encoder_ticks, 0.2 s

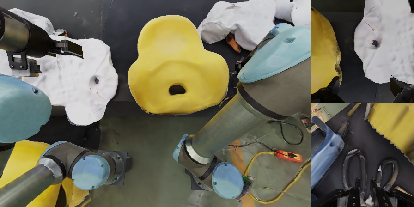R joints 54 -65 102 -127 -90 -4, 559 -485 50, 0 0 -100, 51 86 0, 20. L joints 73 -126 113 -104 -82 -14, 374 315 406, 47 1 -88, 0 100 1, 88. Camera 73 2 750, 36 3 -93, 5 -100 -2
2668,1306,3206,601,1019,1999,20,2883,610,3334,863,1114,1890,88

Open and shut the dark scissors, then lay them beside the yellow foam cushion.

2667,1309,3210,595,1018,1998,20,2883,610,3334,863,1114,1890,88
